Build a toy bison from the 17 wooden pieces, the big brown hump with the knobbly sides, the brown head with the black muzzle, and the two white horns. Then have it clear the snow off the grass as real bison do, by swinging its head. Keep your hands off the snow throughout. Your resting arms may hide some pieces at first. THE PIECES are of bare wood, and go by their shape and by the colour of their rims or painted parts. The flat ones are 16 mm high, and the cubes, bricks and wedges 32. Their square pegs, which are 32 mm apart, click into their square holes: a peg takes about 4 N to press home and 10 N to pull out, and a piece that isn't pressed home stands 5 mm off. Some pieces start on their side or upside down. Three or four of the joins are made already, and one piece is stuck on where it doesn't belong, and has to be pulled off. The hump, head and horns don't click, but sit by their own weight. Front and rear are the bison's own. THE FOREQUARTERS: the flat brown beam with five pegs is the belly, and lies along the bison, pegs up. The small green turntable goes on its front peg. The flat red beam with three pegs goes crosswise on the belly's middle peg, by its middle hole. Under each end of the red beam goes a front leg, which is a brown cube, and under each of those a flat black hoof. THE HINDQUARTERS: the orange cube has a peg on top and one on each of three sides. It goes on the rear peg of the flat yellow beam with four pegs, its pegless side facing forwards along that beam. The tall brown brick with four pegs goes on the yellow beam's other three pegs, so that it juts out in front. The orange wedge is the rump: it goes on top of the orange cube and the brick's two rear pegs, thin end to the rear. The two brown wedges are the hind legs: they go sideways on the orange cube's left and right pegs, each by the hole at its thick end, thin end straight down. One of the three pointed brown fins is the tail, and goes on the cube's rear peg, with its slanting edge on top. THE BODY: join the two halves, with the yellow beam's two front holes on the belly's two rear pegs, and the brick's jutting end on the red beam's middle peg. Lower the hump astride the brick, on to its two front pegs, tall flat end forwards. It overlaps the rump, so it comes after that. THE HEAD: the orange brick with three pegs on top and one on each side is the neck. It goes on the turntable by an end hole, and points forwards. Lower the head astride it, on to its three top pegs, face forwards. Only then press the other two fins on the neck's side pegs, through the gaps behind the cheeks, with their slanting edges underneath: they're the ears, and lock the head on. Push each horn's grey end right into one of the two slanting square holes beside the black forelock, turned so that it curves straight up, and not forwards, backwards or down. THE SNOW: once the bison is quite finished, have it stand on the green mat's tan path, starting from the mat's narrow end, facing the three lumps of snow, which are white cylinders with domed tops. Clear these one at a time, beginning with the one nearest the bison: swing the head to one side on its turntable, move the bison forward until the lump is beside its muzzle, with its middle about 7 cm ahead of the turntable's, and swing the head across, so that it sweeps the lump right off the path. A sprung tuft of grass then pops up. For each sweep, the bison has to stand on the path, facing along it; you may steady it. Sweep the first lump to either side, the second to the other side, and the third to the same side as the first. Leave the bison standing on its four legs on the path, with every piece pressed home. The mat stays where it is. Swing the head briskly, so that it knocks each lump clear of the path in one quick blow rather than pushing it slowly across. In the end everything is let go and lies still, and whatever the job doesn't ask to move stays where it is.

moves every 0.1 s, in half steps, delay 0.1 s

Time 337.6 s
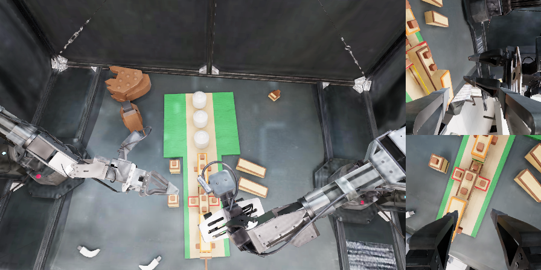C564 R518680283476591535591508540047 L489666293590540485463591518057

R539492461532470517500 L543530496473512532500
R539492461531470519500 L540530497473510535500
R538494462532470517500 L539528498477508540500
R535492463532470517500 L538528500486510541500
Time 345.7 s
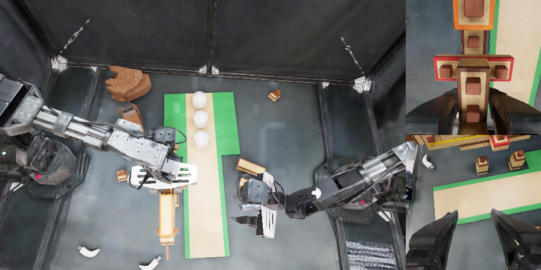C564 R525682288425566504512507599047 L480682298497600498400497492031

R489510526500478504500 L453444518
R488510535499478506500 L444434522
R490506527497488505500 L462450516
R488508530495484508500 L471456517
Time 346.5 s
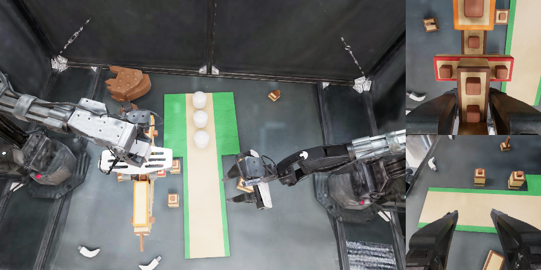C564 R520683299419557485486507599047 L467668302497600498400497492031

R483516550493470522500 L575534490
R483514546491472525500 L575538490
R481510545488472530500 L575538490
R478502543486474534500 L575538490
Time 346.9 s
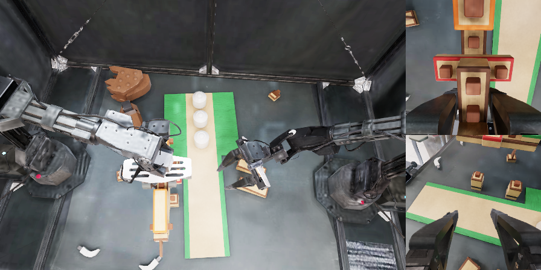C564 R518687308418547467465504593047 L477674299497600498400497492031

R479496541485478535500 L575536490
R483494527491486525500 L553522495
R488494516494496513500 L547518496
R489494507496500507500 L547518496
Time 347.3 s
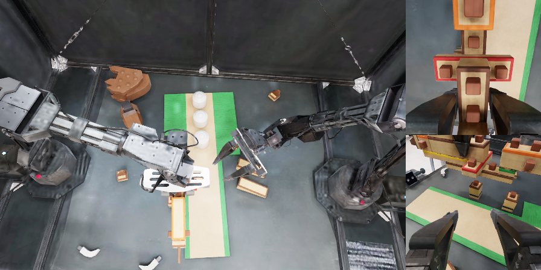C564 R516687314417529452451502587047 L488682296497600498400497492031

R490496508 L547518496
R490494508 L535508501
R490496508 L518508502
R489494510 L509510501
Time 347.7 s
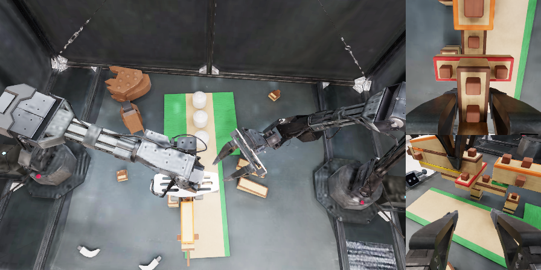C564 R515688314418528451450503586047 L493686295497600498400497492031

R490494508 L502512501
R490496508 L498514503
R490496508 L499512502
R490494508 L497508501
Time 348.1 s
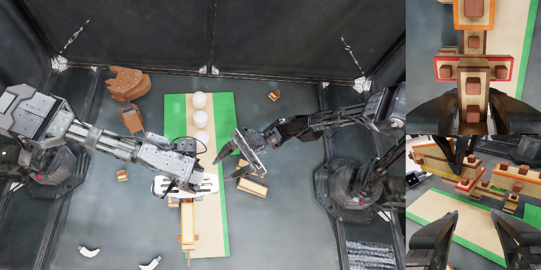C564 R515688314418528451450503586047 L493689294498600498400497492031

R490494508 L497508498
R490494508 L497504498
R490494508
R490494508 L503492499
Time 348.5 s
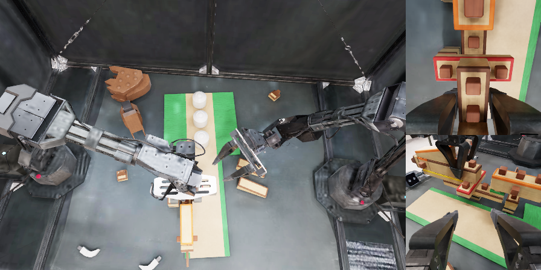C564 R515688314418528451450503586047 L492692294497600498400497492031

R490494508 L504490500
R490494508 L504490500
R490494508 L504490500
R490494508 L503490499
R491494506 L504490500
R490494508 L504490500
R489494510 L504490500
R490494508 L504490500
R490496508 L504490500
R490494508 L502490501
R490494508 L504490500
R490494508 L501496498
R490494508 L498500496499498497490
R490494508 L498504496
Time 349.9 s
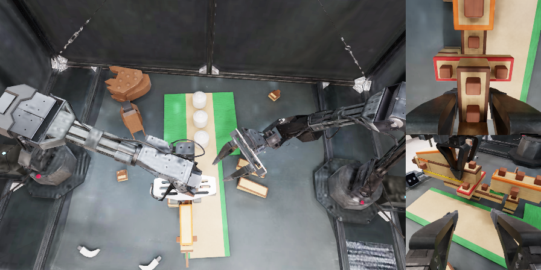C564 R515688314418528451450503586047 L492693294497600498400497492031

R490494508 L496504495
R490494508 L495506497500498500490
R493496507 L496504495
R497498505 L498500496
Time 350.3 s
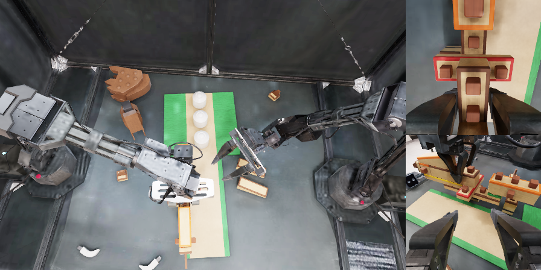C564 R515687314417527451450503587047 L490695293497600498400496491031

R498500503
hold
L503494499
L503494499
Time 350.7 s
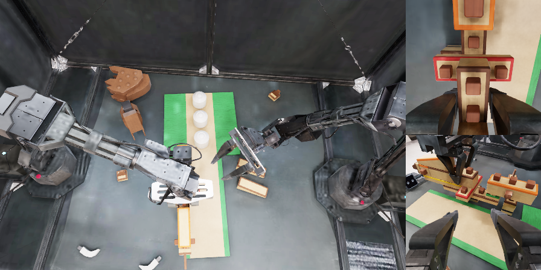C564 R514687314417527452450503587047 L490696293497600498401496491031

L502494501
L502494501
L502496501
L502496501
L502496501
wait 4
L500500500
L497506498
L497510498
L495510497
L498506496
L498502496
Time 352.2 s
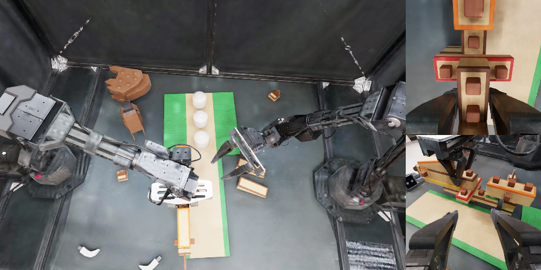C564 R514687315417527452450503587047 L490697293497600498400497491031

L498506496
L498512496
L499512497
L497510498
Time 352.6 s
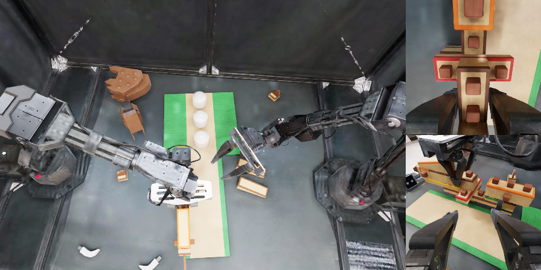C564 R514687315417527452450503587047 L490698292497600498400497491031

L498506499
L498506499
L500506500
L500506500
L498506499
L498506499
L498506499
L498506499
L498506499
L501504498
L501504498
L501504498
L499504497501500503490
L499504494
L500504496
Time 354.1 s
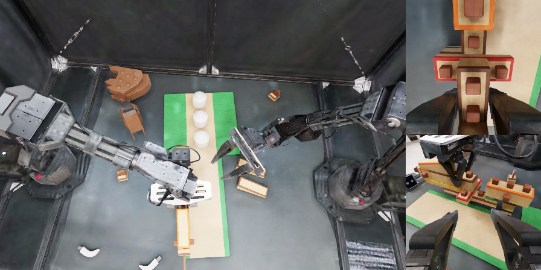C564 R514687315417527452450503587047 L489699292497600498400497491031

L503506495
L506504499
L508504498498500499490
L507504500501502498490
L506504501
L502504504
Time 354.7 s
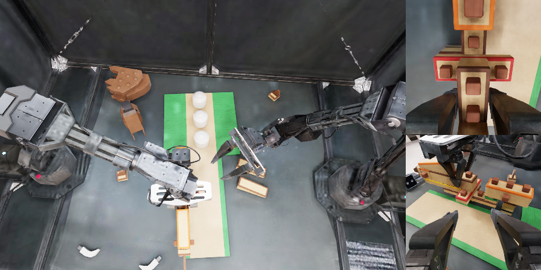C564 R514687315417527452450503587047 L489699292497600498400497491031

L500504504502500501490
L496504502502500504490
L496506502
L496504500500500504490
